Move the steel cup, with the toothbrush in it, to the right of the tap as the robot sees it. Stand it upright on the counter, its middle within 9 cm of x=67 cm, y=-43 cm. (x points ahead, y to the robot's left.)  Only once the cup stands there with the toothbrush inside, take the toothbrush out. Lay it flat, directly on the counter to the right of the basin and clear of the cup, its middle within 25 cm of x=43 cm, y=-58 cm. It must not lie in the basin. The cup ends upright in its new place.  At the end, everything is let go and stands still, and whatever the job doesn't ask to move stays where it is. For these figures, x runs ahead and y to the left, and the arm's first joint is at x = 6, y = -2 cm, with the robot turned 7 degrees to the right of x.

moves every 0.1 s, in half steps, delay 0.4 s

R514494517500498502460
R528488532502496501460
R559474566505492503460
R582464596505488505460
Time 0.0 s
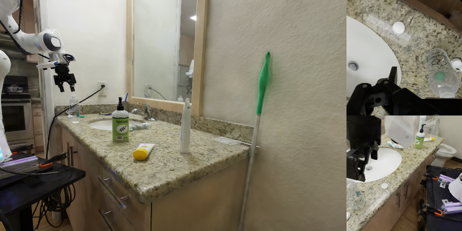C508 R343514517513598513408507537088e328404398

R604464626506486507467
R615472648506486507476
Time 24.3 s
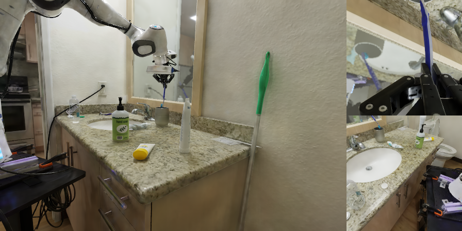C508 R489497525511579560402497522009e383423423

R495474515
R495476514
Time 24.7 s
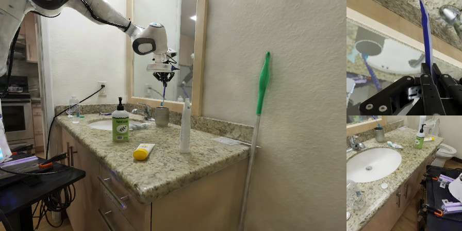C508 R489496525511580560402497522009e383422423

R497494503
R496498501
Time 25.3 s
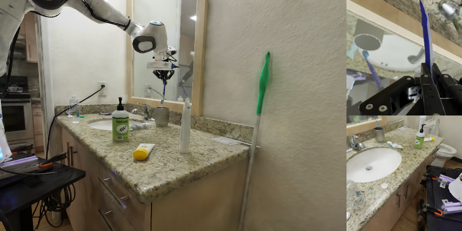C508 R488493527511579560402497521009e382422424

R505516460484494500491
R513530423467488500491
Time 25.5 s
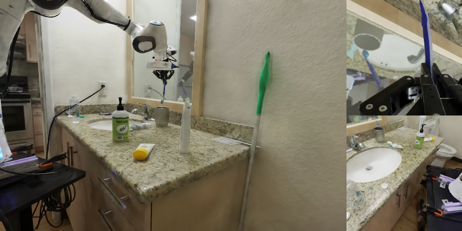C508 R488492527510579561402497521009e382422424

R522540394454486498491
R528550368444484497491
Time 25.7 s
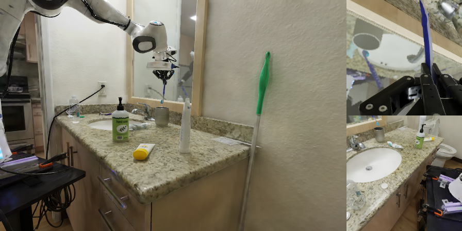C508 R488492527510579561402496521009e382422424

R534556356437482496491
R534568358434480497491
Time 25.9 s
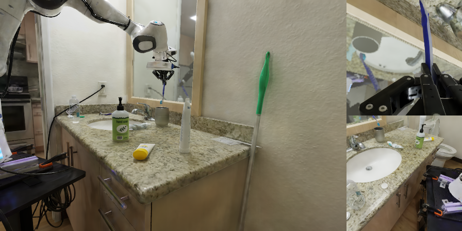C508 R488494525508581558402496519009e382422423

R536576366432480498491
R539598376434480497491
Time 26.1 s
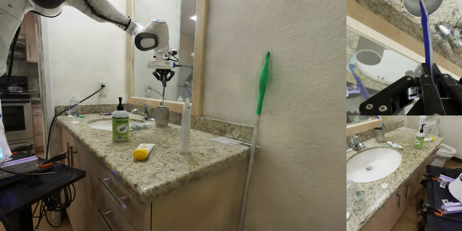C508 R488497516506587549401498515009e383422423

R540614384433480495491
R540632392436478497491
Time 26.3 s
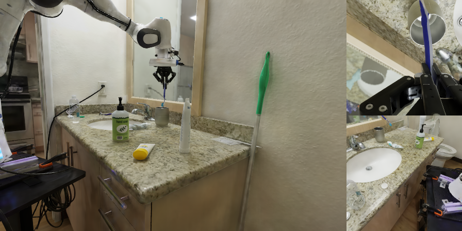C508 R490501504504594535401500510009e383422422

R540640398437478496491
R539636411442478497491
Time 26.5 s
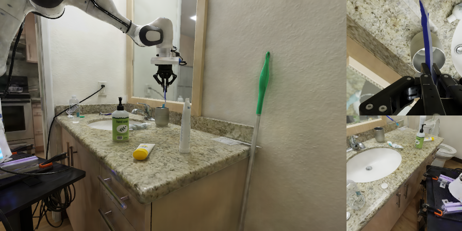C508 R491506493502598519400501505009e385424423

R537628421444480497491
R533608439454482496491
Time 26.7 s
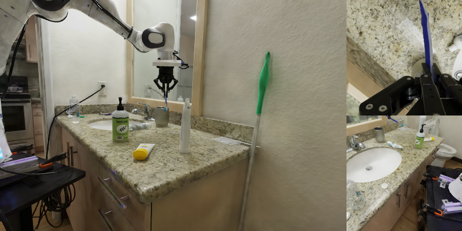C508 R492514483501600503400501500009e387426424

R532592453462484495491
R529578473474490494491
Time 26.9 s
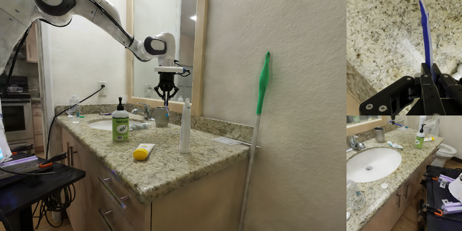C508 R493524475501599488400501495009e389429427

R527570485484494493491
R528560497490496494491
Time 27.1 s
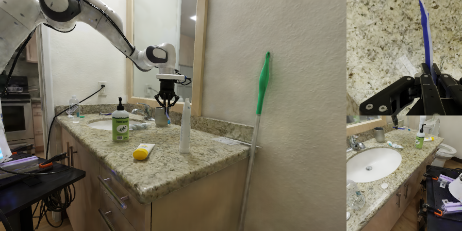C508 R494534468501597475400499491009e392434430

R529552501494496493491
R530544505496494491491
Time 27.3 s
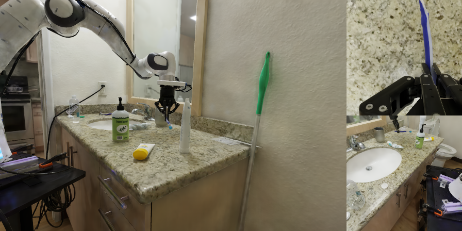C508 R495541464502594467401498488009e394437432

R529538508496494491491
R527528508496496491491
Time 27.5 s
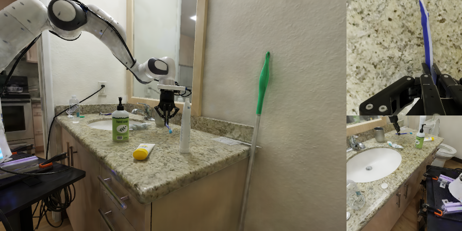C508 R494546463501593464401496487009e395440433

R524518507498496492491
R525512509498496492491
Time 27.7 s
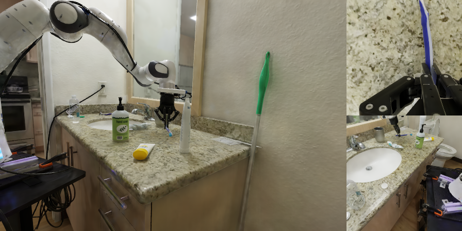C508 R495550462501593463401496487009e396441434

R524508507498496492491
R524508507498496492491
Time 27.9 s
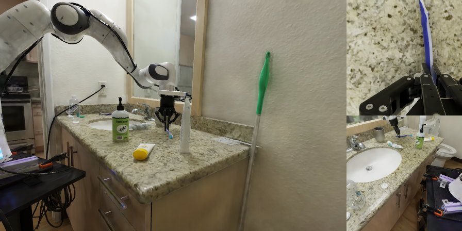C508 R495552462501593463401496487009e396442434

R524508507498496492491
R520508506496496493531
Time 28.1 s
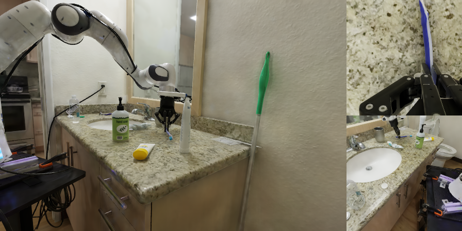C508 R495553462501593463401496487009e397443434

R514506505497498495531
R507504504497498497530
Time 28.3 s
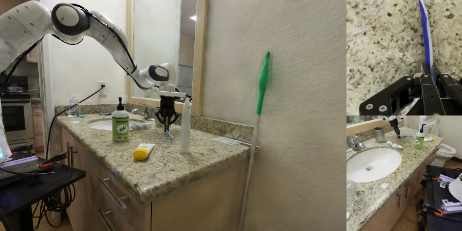C508 R495553463502593463401497487009e397443434

R503502503500500498521
R502498500500500500513
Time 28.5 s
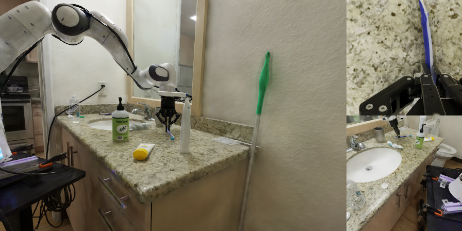C508 R497553463504593463401498486009e397443435

hold
R499498496
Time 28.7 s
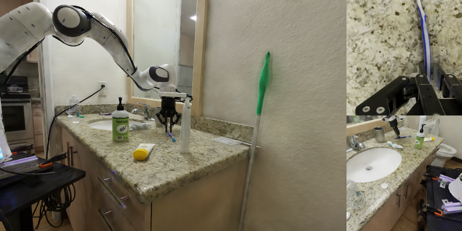C508 R498554463505592462401500485023e397444435

R497500497
R496500499
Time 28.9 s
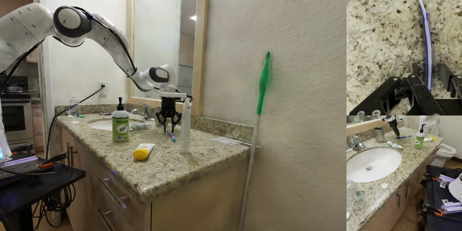C508 R498554464506592462401500485038e397445436

R496500499
R496500499
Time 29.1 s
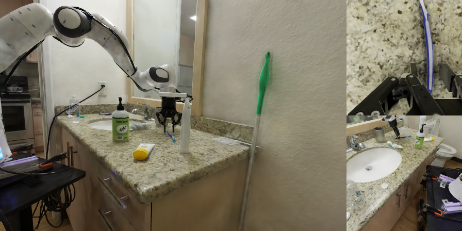C508 R499554464506592462401500485040e397445436

R496500499
R496500499
R496500499
R496500499
R496480501500500502540
R495462503500500502540
R494428508500500502540
R493398512500500502537
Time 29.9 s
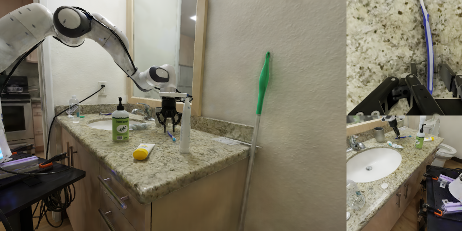C508 R499554463506592462401500485040e397445436

R491384514500498502528
R490386517500498502519
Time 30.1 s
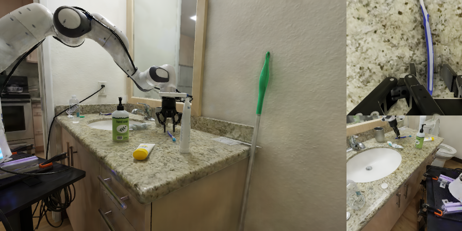C508 R499554463506592462401500485047e397445436

R487406515500498502511
R487428513
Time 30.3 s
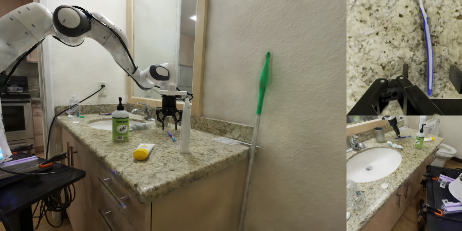C508 R499550464506592462401501486064e396444435

R488458509
R489478507
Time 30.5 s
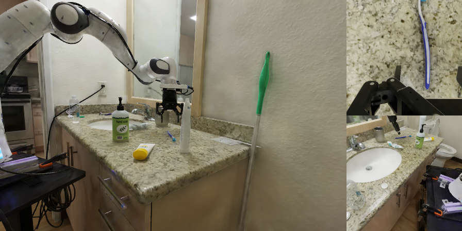C508 R499542464506592462401501486082e395441435

R491490504
R491494504
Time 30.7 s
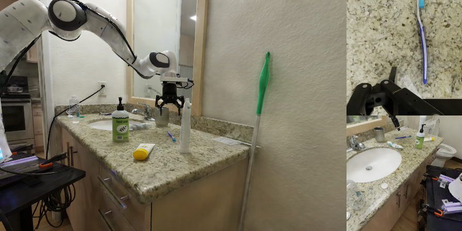C508 R499535465506592462401501486088e394439434

R493494506
R493494506
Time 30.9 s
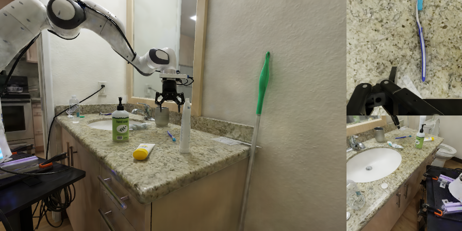C508 R499532466507592462401501486088e393438434

R495494505
R495494505
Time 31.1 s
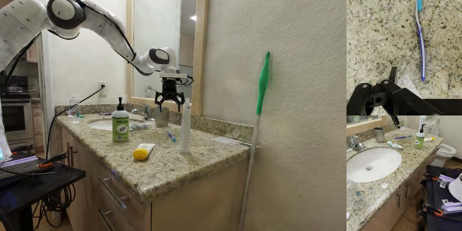C508 R499531465506592461401501486088e393438434

R497496503
hold
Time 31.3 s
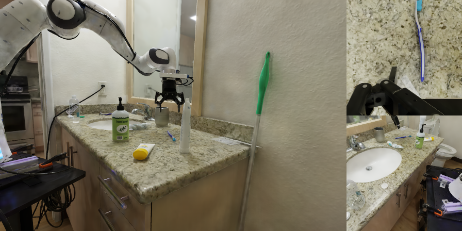C508 R498531466506592461401501486088e393438434

hold
hold
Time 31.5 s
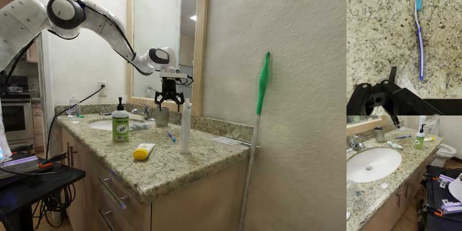C508 R498531466506592461401500485088e393438434

hold
hold
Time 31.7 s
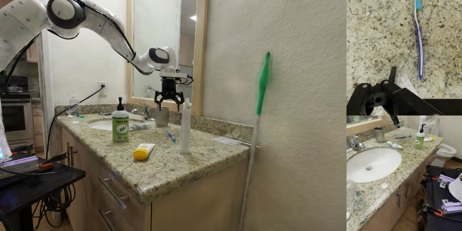C508 R498531466506592462401500485088e393437434

hold
hold
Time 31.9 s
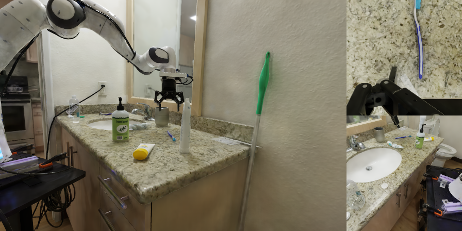C508 R498530466506592462401500485088e392437434

hold
hold
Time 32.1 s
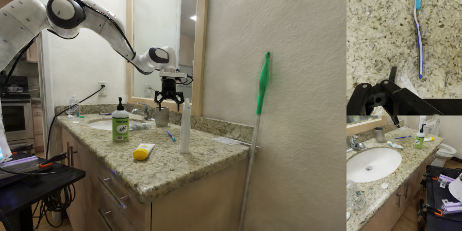C508 R498530466506592462401500485088e392437434

hold
hold
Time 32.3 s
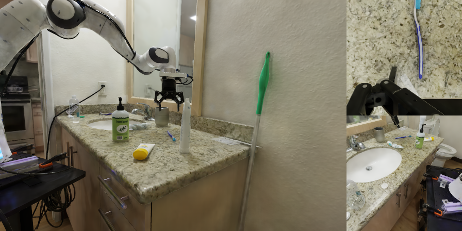C508 R498530466506592462401500485088e392437434

hold
hold
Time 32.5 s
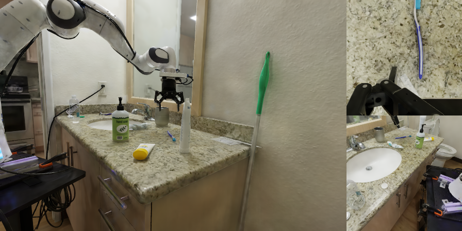C508 R498530466506592462401500485088e392437434

hold
hold
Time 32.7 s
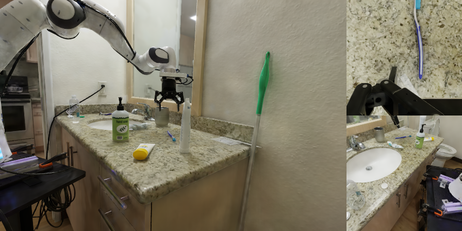C508 R498530466506592462401500485088e392437434

done
